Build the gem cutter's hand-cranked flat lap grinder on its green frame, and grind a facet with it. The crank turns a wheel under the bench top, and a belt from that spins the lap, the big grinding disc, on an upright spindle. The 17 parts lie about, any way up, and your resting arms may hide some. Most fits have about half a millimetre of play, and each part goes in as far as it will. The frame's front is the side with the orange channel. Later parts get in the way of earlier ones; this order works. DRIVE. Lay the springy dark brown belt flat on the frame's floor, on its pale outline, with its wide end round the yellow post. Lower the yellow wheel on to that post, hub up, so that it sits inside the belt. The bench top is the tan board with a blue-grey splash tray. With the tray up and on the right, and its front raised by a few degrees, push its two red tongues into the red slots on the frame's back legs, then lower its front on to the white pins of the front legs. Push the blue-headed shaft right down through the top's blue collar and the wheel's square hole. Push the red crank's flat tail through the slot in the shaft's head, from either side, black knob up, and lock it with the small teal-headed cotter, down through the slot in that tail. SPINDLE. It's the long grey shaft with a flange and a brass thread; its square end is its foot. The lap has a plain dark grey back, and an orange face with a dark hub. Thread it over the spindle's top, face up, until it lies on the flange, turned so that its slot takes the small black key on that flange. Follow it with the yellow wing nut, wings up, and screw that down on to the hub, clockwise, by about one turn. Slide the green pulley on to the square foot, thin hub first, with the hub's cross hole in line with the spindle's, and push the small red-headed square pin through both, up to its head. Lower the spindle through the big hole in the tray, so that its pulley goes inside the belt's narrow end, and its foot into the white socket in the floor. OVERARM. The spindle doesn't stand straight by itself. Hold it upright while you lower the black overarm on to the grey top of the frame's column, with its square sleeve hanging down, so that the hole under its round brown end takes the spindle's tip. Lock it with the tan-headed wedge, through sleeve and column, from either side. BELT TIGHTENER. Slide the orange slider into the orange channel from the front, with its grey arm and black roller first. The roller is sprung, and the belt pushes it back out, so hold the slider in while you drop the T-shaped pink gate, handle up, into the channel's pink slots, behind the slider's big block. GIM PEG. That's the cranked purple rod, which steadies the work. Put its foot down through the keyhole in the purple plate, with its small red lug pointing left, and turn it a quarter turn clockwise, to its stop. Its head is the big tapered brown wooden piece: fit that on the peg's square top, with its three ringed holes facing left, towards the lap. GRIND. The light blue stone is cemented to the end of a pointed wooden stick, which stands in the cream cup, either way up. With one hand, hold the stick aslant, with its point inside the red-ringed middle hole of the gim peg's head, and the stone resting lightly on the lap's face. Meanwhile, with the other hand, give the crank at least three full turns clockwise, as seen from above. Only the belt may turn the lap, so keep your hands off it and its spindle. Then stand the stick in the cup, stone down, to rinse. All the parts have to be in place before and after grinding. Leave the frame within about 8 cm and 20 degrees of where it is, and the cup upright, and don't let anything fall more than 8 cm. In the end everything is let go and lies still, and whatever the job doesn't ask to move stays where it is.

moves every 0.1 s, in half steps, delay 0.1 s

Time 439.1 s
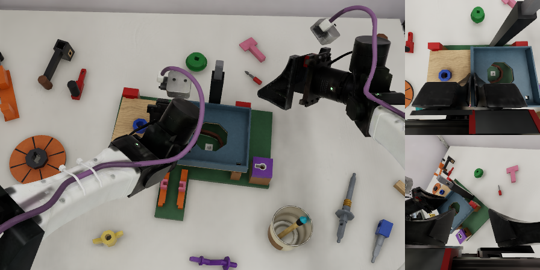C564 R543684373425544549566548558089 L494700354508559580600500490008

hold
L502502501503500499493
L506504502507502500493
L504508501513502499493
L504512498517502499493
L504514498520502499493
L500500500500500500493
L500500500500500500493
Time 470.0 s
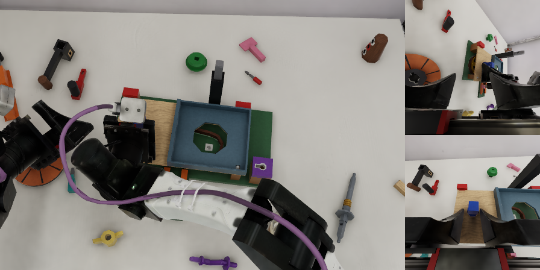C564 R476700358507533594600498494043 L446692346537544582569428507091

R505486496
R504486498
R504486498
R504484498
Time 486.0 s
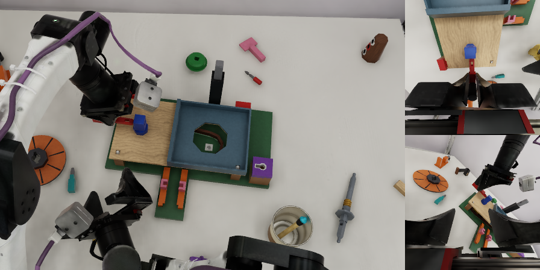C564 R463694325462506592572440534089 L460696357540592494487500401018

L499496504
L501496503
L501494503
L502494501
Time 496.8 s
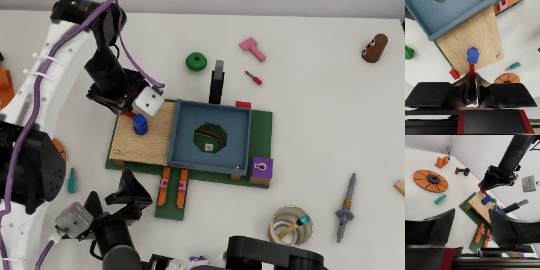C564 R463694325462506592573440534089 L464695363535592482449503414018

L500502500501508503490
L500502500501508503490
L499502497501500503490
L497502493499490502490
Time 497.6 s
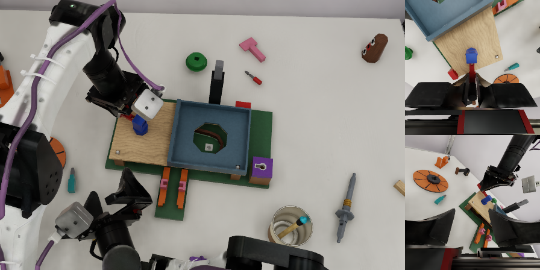C564 R463694325462506592573440534089 L464695362536592484452503412018

L496500492502468501490
L496500492500466500490
L496500492499466502490
L495500489499466502490
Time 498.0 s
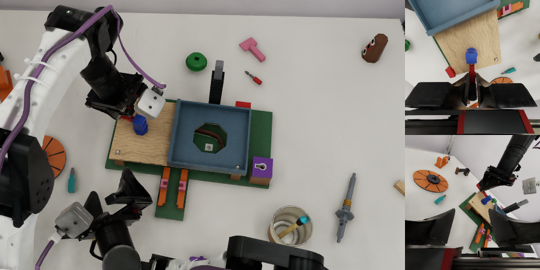C564 R463694325462506592573440534089 L463695361537592488462504408018

L498500489499468502490
L499500487500468500490
L499500490499474502490
L500500493499482502490
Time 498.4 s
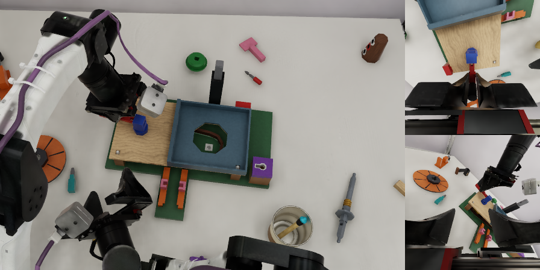C564 R463694325462506592573440534089 L463695359538592494475504403018

L502500494499488502490
L501500496499492502490
L501500496500494500490
L501500496
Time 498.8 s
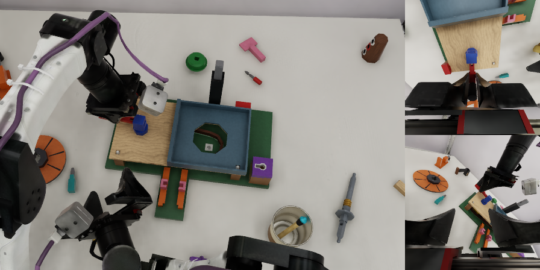C564 R463694325462506592573440534089 L463695358538592494478503402018

L501500496
hold
hold
hold
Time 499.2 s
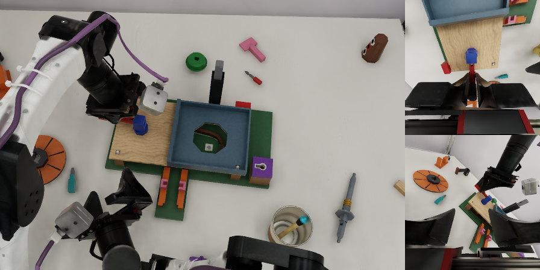C564 R463694325462506592573440534089 L463695358539592495480503402018

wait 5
L506500499499504502490
L511502498499508502490
L517502497500508500490
L519502496498508499490
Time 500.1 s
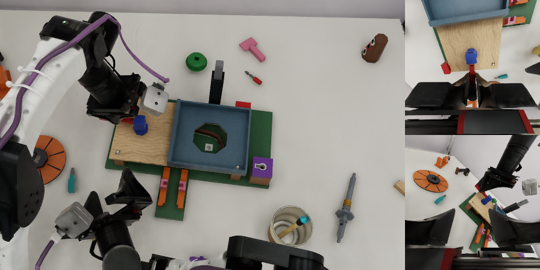C564 R463694325462506592573440534089 L463695358538592495480503402018

L519502496497506498490
L519502496498506496490
L519502496498506496490
L519502496498506496490
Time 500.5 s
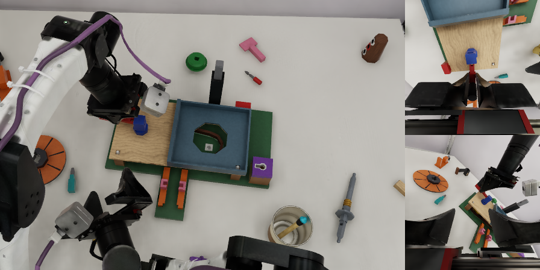C564 R463694325462506592573440534089 L463695358537593496480504402018

L519502496498506496490
L519502496498506496490
L519502496498506496490
L519502496498506496490
L517502497498506499490
L515502496499508502490
L521502494498508499490
L525502495497506498490
L525504495498506496490
L525504495498506496490
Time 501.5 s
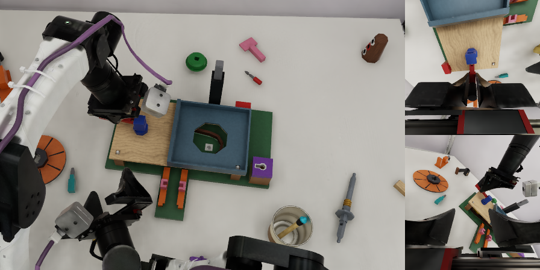C564 R463694325462506592573440534089 L463695358536593496479504402018

L525504495496506495490
L523504494496506495490
L523504494496506495490
L525504495496506495490
L526504493496506495490
L523504494496506495490
L521502494497506498490
L515502496497506501490
L521502494498506499490
L526502493495506497490
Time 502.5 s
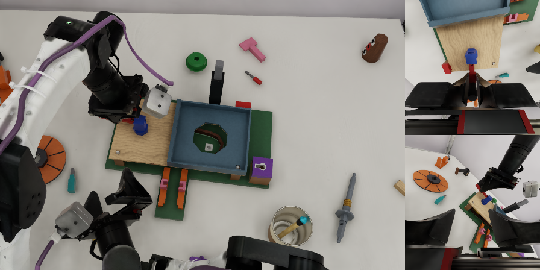C564 R463694325462506592573440534089 L463695358534594497478505403018

L526504493496506495490
L526504493496506495490
L526504493494504494490
L526504493494504494490
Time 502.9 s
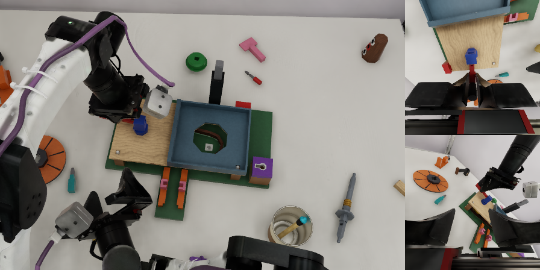C564 R463694325462506592573440534089 L463695358534594497478505403018

L526504493494504494490
L526504493494506494490
L526504493494506494490
L526504493494506494490
L521504494495506497490
L513502494497506498490
L518504495495506497490
L523504494494504494490
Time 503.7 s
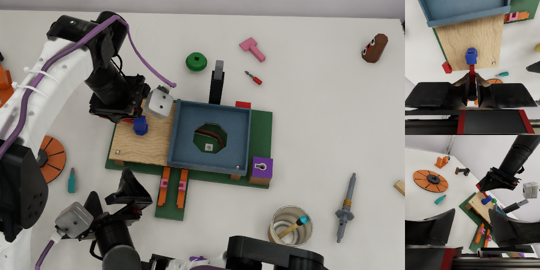C564 R463694325462506592573440534089 L463694358532595497478504403018

L523504494494504494490
L523504494496504492490
L523504494496504492490
L523504494496504492490
L523504494496504492490
L523504494496504492490
L523504494496504492490
L523504494496504492490
L518504495496506495490
L514504497497506498490
L519504496496506495490
L523504494494506494490
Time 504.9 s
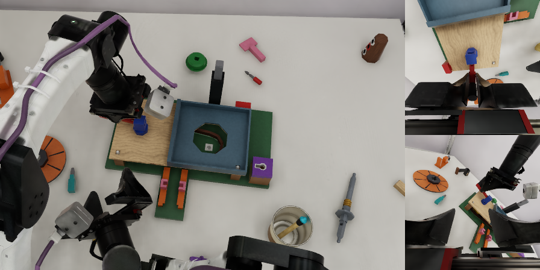C564 R463694325462506592573440534089 L463694358531595497477504403018

L523504494496504492490
L523504494496504492490
L523504494496504492490
L523504494496506492490
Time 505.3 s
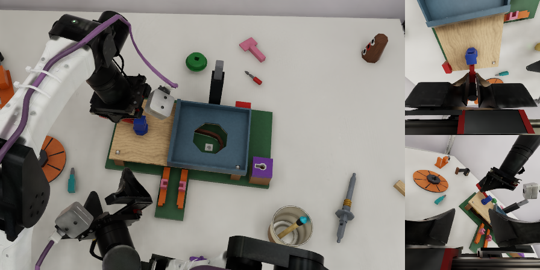C564 R463694325462506592573440534089 L463694358531595497477504403018

L523504494496506492490
L523504494496506492490
L523504494496504492490
L523504494496504492490
L518504495496506495490
L514504497497506498490
L519504496496506495490
L525504495494506491490
L523504494494506491490
L523504494494506491490
L523504494497506491490
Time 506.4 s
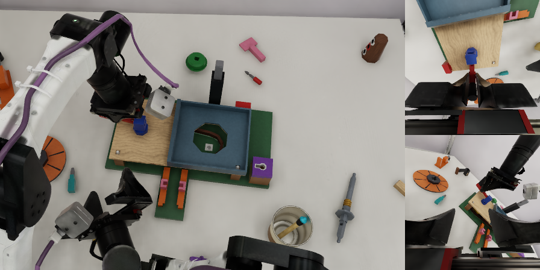C564 R463694325462506592573440534089 L463694358530595496477503403018

L523504494497506491490
L523504494497506491490
L523504494497506491490
L523504494497506491490
L523504494497504491490
L517504497496502492490
L509504497496500492490
L504504498494498494490
L499504497496496495490
L498504499496496495490
L499504497494492491490
L501504496492488487490
L501504496492488487490
L501504496491488489490
L499504497492490490490
L498504496494492491490
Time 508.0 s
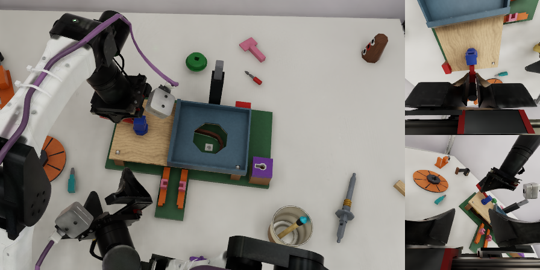C564 R463694325462506592573440534089 L464694358531595496478503402017

L497504498494492491490
L497504498494492491490
L497504498494492494490
L496502499498494496490
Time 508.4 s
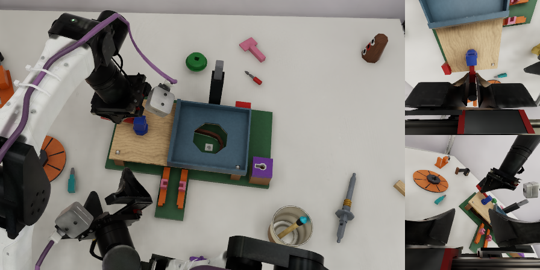C564 R463694325462506592573440534089 L464695358535594495480502402017

L493502500
L493502500
L487500501
L484500502502500508490
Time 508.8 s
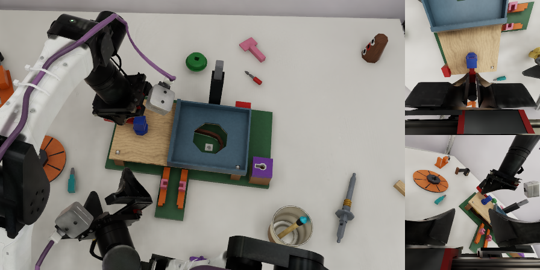C564 R463694325462506592573440534089 L466695357539592493481501402018

L483498503502500508490
L484500502502500508490
L484498502502500508490
L487498501502500508490
L487498501502500508490
L488498499503500507490
L487498501501500506490
L490498501
L493498500
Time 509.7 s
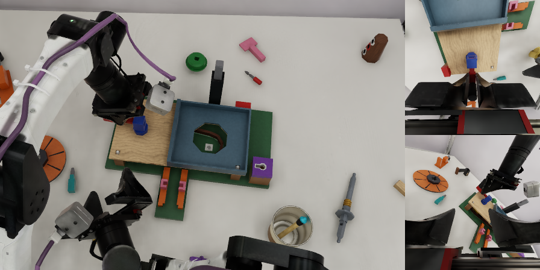C564 R463694325462506592573440534089 L465695357538592494482501402018

L494498498
L496498499
L496498499
hold
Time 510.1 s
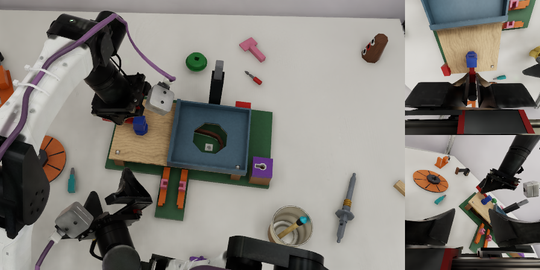C564 R463694325462506592573440534089 L465695358537593494482501402018

hold
hold
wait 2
L508502498498504499490
L514502497498508499490
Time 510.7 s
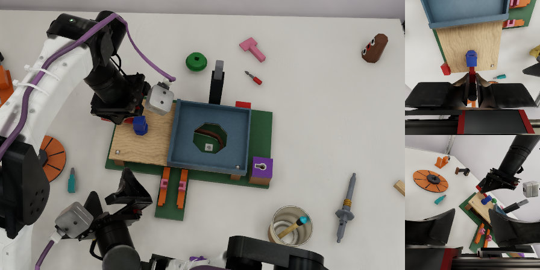C564 R463694325462506592573440534089 L464695358536593494482501402018

L514504497498508499490
L517504497498508496490
L521504497499506494490
L521504497497504493490
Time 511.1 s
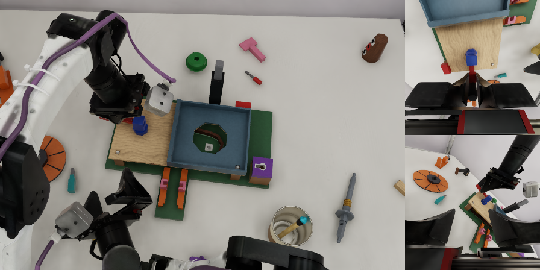C564 R463694325462506592573440534089 L464695358534594495480502402018

L521504497497504493490
L521504497497504493490
L521504497497504493490
L521504497497504493490
L519504496497504493490
L519504496497504493490
L519504496497504493490
L518504498497502493490
L517504497497502493490
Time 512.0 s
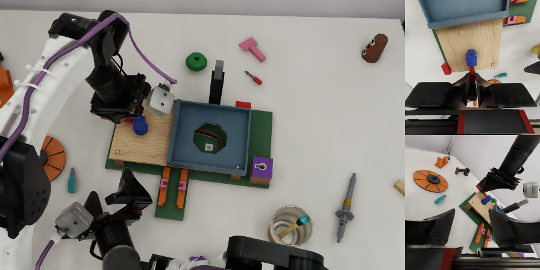C564 R463694325462506592573440534089 L464695358534594494479502402018

L514504497497500493490
L512504496496500495490
L511504498
L509504497
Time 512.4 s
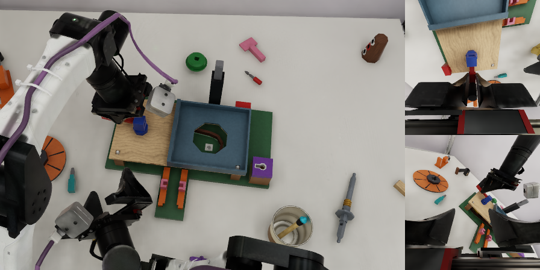C564 R463694325462506592573440534089 L465695358535593493478501402018

L504502498
L494502501
L492502502
L492502502
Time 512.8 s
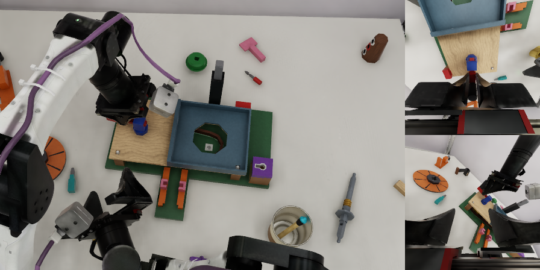C564 R463694325462506592573440534089 L467695357537593492478501403018

L492502502
L492502502
L492500502
L493502500
L492502502
L493500500
L493500500
L493500500501500503516
L494500501501500503516
L494500501501500503515
L499500512
L501500520510500499500
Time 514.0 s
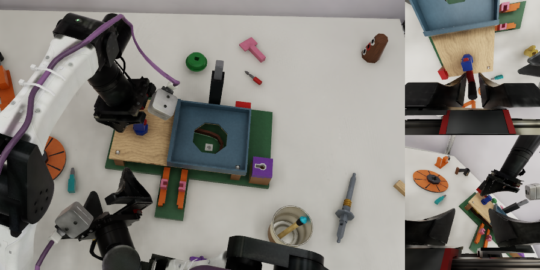C564 R463694325462506592573440534089 L466695355536593489478497403032

L501500520510500499500
L502500518508500498500
L502498516508500498500
L498494513506500499500
